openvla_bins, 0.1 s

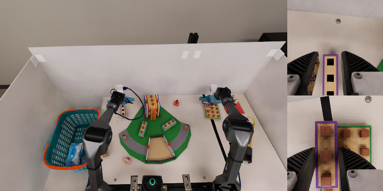R 457 53 1056, 7 28 96, 99 10 -10, 31. L -146 47 1017, -5 15 99, 99 -10 7, 33. Camera 905, -1 -63 -78

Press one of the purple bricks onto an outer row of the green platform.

128 127 128 128 128 128 0 128 128 128 128 128 128 94
